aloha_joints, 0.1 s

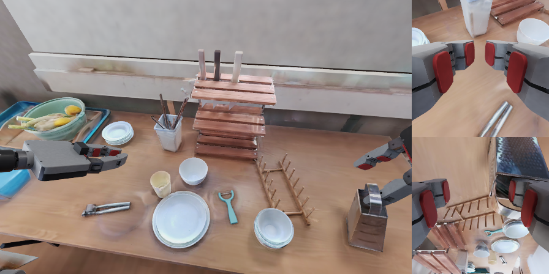R joints -40 46 -109 102 72 -120 -41, 395 -487 194, 11 21 -97, -96 28 -5, 106. L joints -106 -81 92 -126 -37 96 17, 536 303 159, 58 -50 -65, -66 -75 -1, 24. Torso joints 58. Base. Camera 78 -1 714, 71 0 -71, -1 -100 0
[-1.856, -1.421, 1.598, -2.196, -0.650, 1.667, 0.304, 0.23, -0.695, 0.801, -1.903, 1.781, 1.261, -2.086, -0.707, 1.00, 0.058, 0.000, 0.000, 0.000]

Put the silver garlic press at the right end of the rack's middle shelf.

[-1.856, -1.421, 1.598, -2.196, -0.650, 1.667, 0.304, 0.22, -0.757, 0.746, -1.801, 1.774, 1.302, -2.069, -0.773, 1.00, 0.058, 0.000, 0.000, 0.000]
